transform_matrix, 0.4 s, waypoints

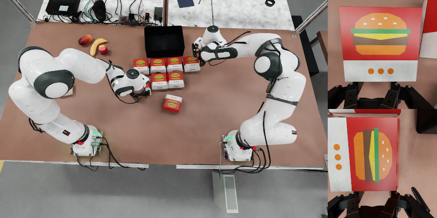R 623 -288 26, 1 1 -100, 99 13 1, 60. L 294 167 28, 1 -1 -100, 18 -98 2, 59. Camera -143 -2 1133, 30 0 -95, 3 -100 1
right matrix: -0.126 0.992 0.008 0.623 0.992 0.126 0.007 -0.288 0.005 0.008 -1.000 0.026; gripper: 0.060
left matrix: 0.984 0.180 0.011 0.294 0.180 -0.984 -0.013 0.167 0.009 0.015 -1.000 0.028; gripper: 0.059

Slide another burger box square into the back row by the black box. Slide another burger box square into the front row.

right matrix: -0.105 0.994 0.007 0.624 0.994 0.105 -0.001 -0.289 -0.002 0.007 -1.000 0.063
left matrix: 0.995 0.101 0.001 0.337 0.101 -0.995 0.000 0.178 0.001 0.000 -1.000 0.027
